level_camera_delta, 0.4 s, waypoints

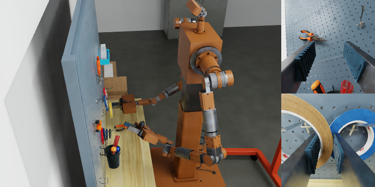R -195 1243 1670, -99 5 -12, -12 -1 99, 19. L -65 1061 1243, -79 -58 -19, -39 24 89, 42. Camera 1452, 0 56 83, 100 0 0

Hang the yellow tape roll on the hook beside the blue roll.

R493502499499500500481 L500500500
